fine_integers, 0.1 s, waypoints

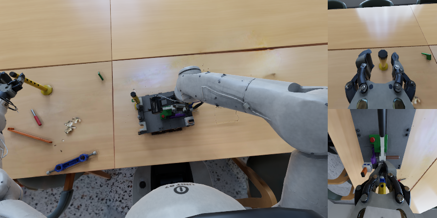R 410 -33 160, -2 18 -98, 100 9 -1, 0. L 592 659 205, 91 -2 -42, -2 -100 -1, 52. Camera 238 32 909, 20 -2 -98, -9 -100 0
41012,-3285,16005,-20297,-22112,-1742,0,59172,65892,20543,26451,-401,16903,5172

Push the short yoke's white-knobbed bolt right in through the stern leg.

40955,-3873,15821,-20496,-22198,-1607,0,59455,65672,20202,26379,-353,16922,5208
